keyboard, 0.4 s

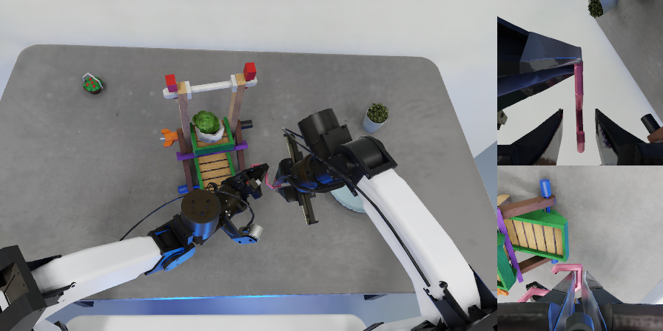R 108 630 299, -38 90 19, 24 30 -92, 5. L 69 619 329, 66 12 74, -38 91 19, 27. Camera 842, 7 88 48, 100 -8 0

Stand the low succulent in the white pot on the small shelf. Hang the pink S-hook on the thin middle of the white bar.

R> x5 L> x27
